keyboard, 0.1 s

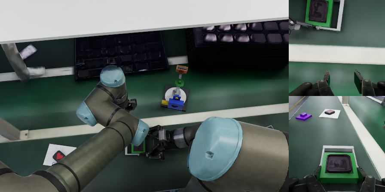R -7 1007 248, -81 59 -1, -2 -1 100, 67. L -99 953 379, 0 100 0, -99 0 -16, 49. Camera 1024, 0 90 43, 100 0 0

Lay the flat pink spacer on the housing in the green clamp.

R> x9 L> a30 f7 w23 q2 x1
